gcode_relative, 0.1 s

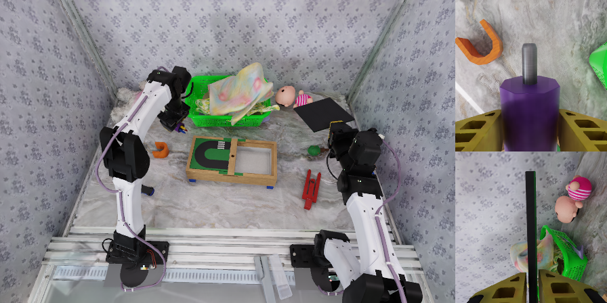R 333 -321 276, 98 3 -20, -19 -14 -97, 6. L 425 208 163, 19 13 -97, 81 -58 8, 38. Camera -171 -8 869, 56 2 -83, 3 -100 -1

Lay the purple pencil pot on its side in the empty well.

T1 G91 G1 X0.0 Y0.0 Z0.0 A0.0 B0.0 C0.0 S0.0
T2 G91 G1 X-0.1 Y-10.7 Z0.8 A0.1 B0.0 C-1.5 S0.0
